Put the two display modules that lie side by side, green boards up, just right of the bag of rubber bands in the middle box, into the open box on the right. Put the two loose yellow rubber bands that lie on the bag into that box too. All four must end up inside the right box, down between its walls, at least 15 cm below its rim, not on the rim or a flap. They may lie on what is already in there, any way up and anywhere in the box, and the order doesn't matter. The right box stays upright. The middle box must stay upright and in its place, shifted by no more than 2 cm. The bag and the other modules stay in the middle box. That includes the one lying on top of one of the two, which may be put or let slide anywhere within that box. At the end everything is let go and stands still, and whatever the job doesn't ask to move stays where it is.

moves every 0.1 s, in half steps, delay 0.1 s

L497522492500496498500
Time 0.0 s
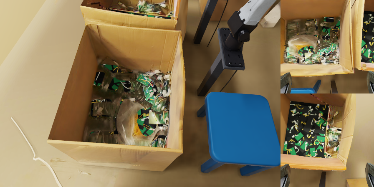C563 R532573499454589502507502600099 L522571373451587504509501600098

L492544485501490496500
L491564477501486494491
L492570469501480494491
L494566469499480496495
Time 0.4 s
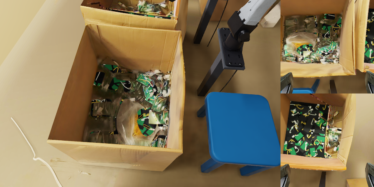C563 R532573499454589502507502600099 L520580371454589503505499600092

L496564466499480496493
L496566466499478496493
L494568465499478494500
L496548472499482496500
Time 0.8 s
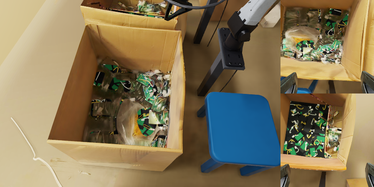C563 R532573499454589502507502600099 L518593367458591500496499600083

L494552470501482494493
L490566467501480494493
L490584465501478490500
L496566472501482490500
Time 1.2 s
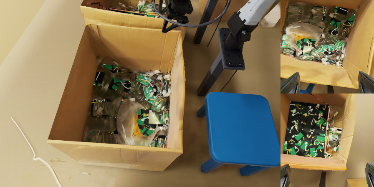C563 R532573499454589502507502600099 L516602363459591497488498599076

L496562472501482490493
L490564467499480494493
L489580463501478490500
L498566470501482490500
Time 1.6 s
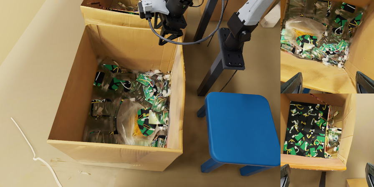C563 R532573499454589502507502600099 L514613360463593494480498598070

L498564470501482490493
L492566469499480494493
L492582465501478490500
L500566472501482490500
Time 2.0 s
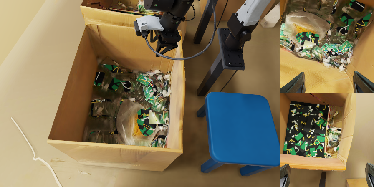C563 R532573499454589502507502600099 L512626355468594492470498596063

L500564470501482490493
L494566467499480492493
L494582465501478490500
L502568471501482490500
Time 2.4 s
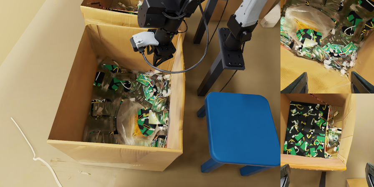C563 R532573499454589502507502600099 L510636352472595490464499593057

L500564472501482490493
L494566469499480492493
L491582463499478490500
L496560468499482492500
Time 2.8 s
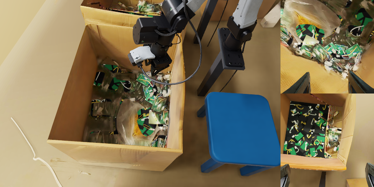C563 R532573499454589502507502600099 L509647349478597489456500590050

L494558467499482494493
L481558462498480496493
L481574458499478494500
L481552464498482496500
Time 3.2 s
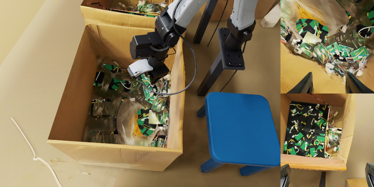C563 R532573499454589502507502600099 L509660346484598489449501586043

L475546461496482499493
L468550458496480499493
L466568454496478497500
L479554462496482497500
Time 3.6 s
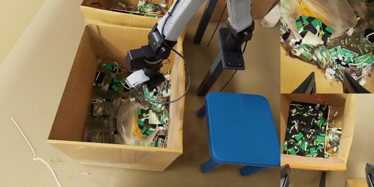C563 R532573499454589502507502600099 L507670342490599489442503582037

L479554462496482499493
L473556459496480499493
L472572455496478497500
L483556464498482496500
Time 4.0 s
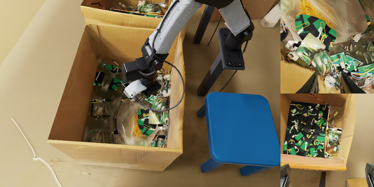C563 R532573499454589502507502600099 L505681339494599488436505577030

L484558466496486499500
L477562463494488503500
L477574463494488503500
L492562469498490498500
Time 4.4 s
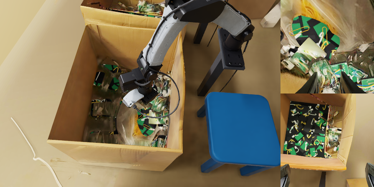C563 R532573499454589502507502600099 L503692336497599488432507573030

L493552473498494498500
L484542472496496502500
L483540474495496505500
L489536477
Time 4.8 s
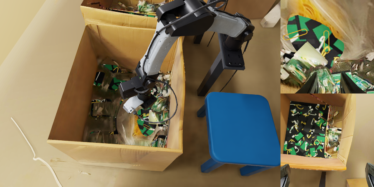C563 R532573499454589502507502600099 L503701334498599488430507571030

L493530479
L491526477
L489522477
L489520479
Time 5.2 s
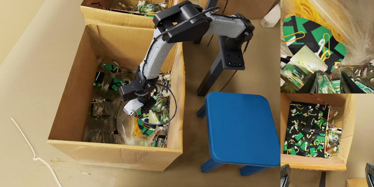C563 R532573499454589502507502600099 L503706333498599488430507571030

L491520479
L491522479
L491518479
L494512481
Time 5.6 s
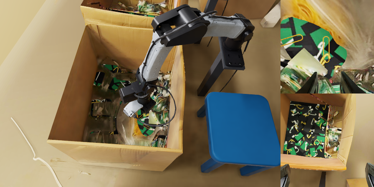C563 R532573499454589502507502600099 L503709333498599488430507571030

L492506481
L492504481
L492504481
L492504481
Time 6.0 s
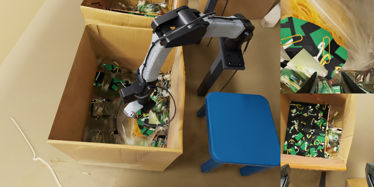C563 R532573499454589502507502600099 L503710333498599488429507570030

L494504485
L499502492
hold
hold
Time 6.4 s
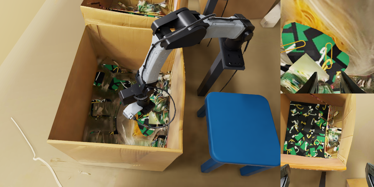C563 R532573499454589502507502600099 L502710330497599486429508570030

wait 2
L502518500504504499500
L504534501508506497500
L504530501508506497500
L505528505508504499500
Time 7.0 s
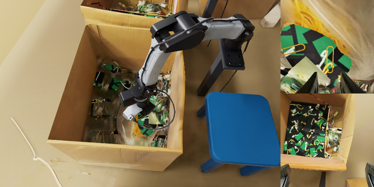C563 R532573499454589502507502600099 L503713330498599487429508570030

L499524506508504501500
L497516506508504501500
L497518508506502501500
L495516507506502503500
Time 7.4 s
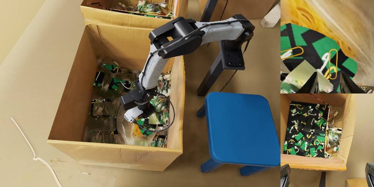C563 R532573499454589502507502600099 L503717329499599488430508571030

L495518507506502503500
L495512509506502501500
L495512507
L493512505
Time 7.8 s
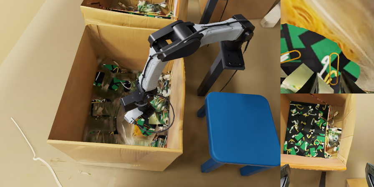C563 R532573499454589502507502600099 L503720329499599488430508571030

L497516506
L499514508
L501512510
L501510510
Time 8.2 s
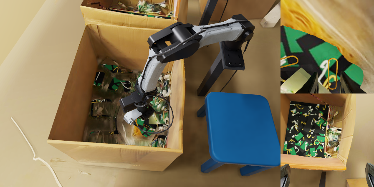C563 R532573499454589502507502600099 L503721328499599488430508571030

L501508510
L501508510
L501508510
L501506510
L501506508
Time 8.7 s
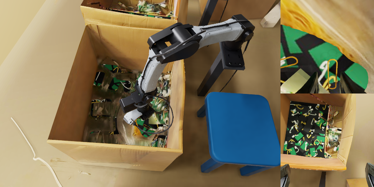C563 R532573499454589502507502600099 L503722329499599488430508571030

L501504508
L501504508504500501495
L501504508504500501495
L503504508504500499492
L503504508502500500492
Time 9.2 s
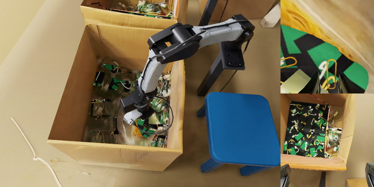C563 R532573499454589502507502600099 L502722329498599489430507572025

L505504507502500500492
L505504507502500500492
L505504507502500500492
L505504505502500500494
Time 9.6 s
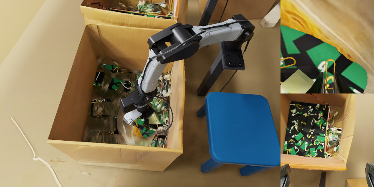C563 R532573499454589502507502600099 L502722329498599490430506572013

L507504505502500500495
L505504505502500500495
L507504505502500500495
L507504505502500500495
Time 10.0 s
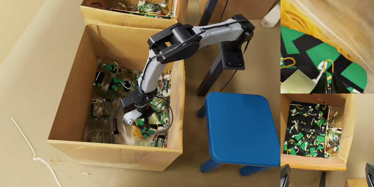C563 R532573499454589502507502600099 L502722329498599490430506572008

L496494501502500498506
L485482494
L472470487
L461460481
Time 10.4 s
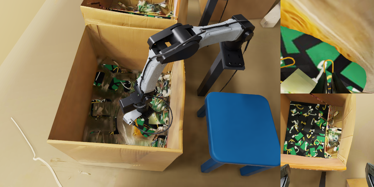C563 R532573499454589502507502600099 L502721329500600492431506572008

L461444479
L467432482497500504500
L476406485495500507500
L474376485493500509500
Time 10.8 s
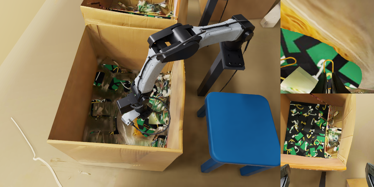C563 R532573499454589502507502600099 L501719329503600493431507572008

L469384482493500511500
L467414482493500511500
L480448488495500505500
L493466495
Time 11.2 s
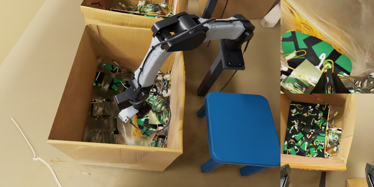C563 R532573499454589502507502600099 L498708328499600491431506572009

L493466493
L491466493
L487466494
L483470490497500506500
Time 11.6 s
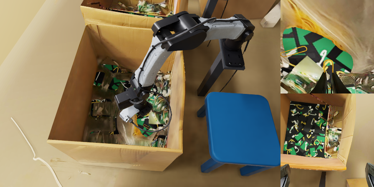C563 R532573499454589502507502600099 L499707328500600492431506572009

L489480493
L500494498
L504504501
L502504500
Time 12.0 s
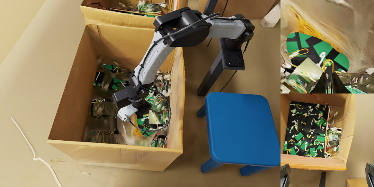C563 R532573499454589502507502600099 L497703327498600491430505572009

L502504500
hold
hold
hold
hold
L502504500
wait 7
L502478504500506498500
L503454506500512498500
L505418528502522498500
L493382541500530502500
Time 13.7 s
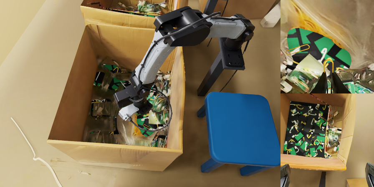C563 R532573499454589502507502600099 L500702328501600492433506574009

L485364560499536506500
L484364581499542506500
L494372596500542502500
L502378596500542502500
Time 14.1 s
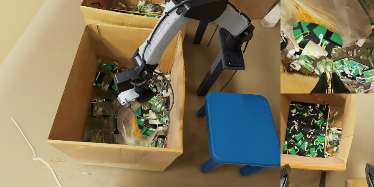C563 R532573499454589502507502600099 L501682337499600492446506584009

L504380594500540502500
L502378593500540502500
L502380595502540504500
L504382594502540504500
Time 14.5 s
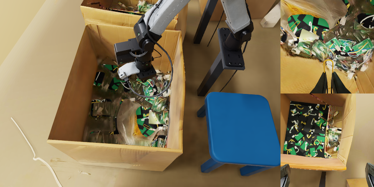C563 R532573499454589502507502600099 L503663351499600492465507593009

L506382594502540502500
L506382596502540502500
L499384601503540506500
L489380604503540510500
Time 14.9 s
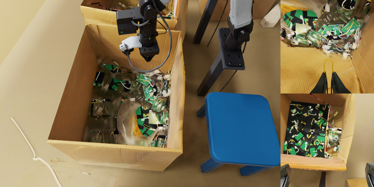C563 R532573499454589502507502600099 L508646365503600493485507599009

L488386614503540512500
L493396622505540511500
L496422615505536509500
L497440605505530509500
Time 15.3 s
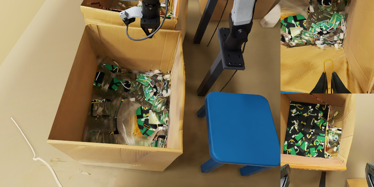C563 R532573499454589502507502600099 L509631383501600494507506600009

L500450597505526507500
L499458573505518507500
L497462575505516507500
L502468582505516505500
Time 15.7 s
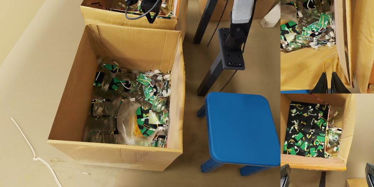C563 R532573499454589502507502600099 L510627396500600494522506597009

L504470596505520505500
L504478578505514505500
L506492576504514501500
L508504582504516499500
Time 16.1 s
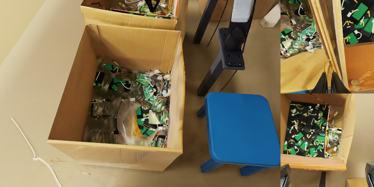C563 R532573499454589502507502600099 L512624407497600495533505594009

L510512594504520499500
L508512578504516498500
L505524572504516499500
L501536572504520499500
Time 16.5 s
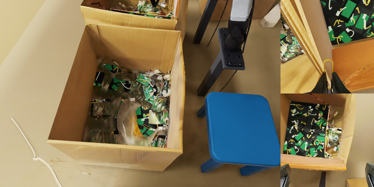C563 R532573499454589502507502600099 L514626418498600496543505590009

L508550580504526498500
L512542561501522496500
L512552549503522496500
L511564541503524496500
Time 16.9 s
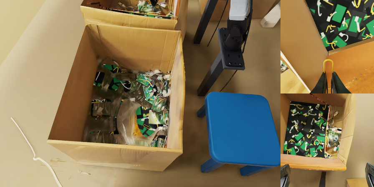C563 R532573499454589502507502600099 L513633428495600498553504585009

L519586540499528492500
L528576529497524488500
L527576523497524488500
L521580520499524492500
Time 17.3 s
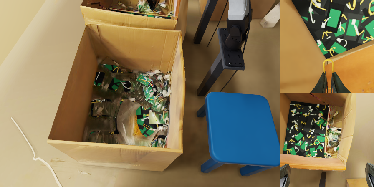C563 R532573499454589502507502600099 L513644433496600499562503578009

L521594520499528492500
L528580513497522488500
L530578512497524488500
L522580517499524492500
